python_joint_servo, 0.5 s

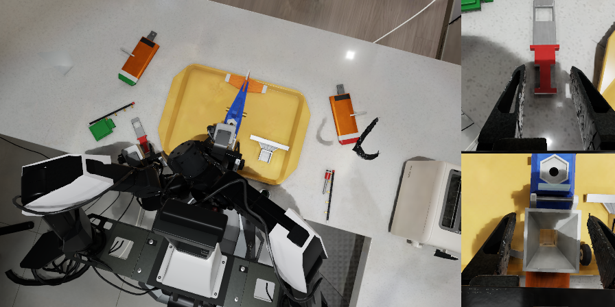R joints 66 117 -109 40 -56 44, 353 10 122, 65 0 -76, -1 -100 -1, 62. L joints -55 102 -50 37 75 -103, 276 237 36, 62 54 -57, 65 -76 -2, 37. Camera 275 -35 810, 8 3 -100, 29 -96 -1
right.servo_j([1.151, 2.039, -1.906, 0.701, -0.975, 0.771])
right.gripper.move(0.062)
left.servo_j([-0.952, 1.778, -0.869, 0.644, 1.311, -1.803])
left.gripper.move(0.037)

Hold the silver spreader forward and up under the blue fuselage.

right.servo_j([1.151, 2.039, -1.906, 0.700, -0.975, 0.771])
left.servo_j([-0.916, 1.759, -0.816, 0.495, 1.322, -1.703])
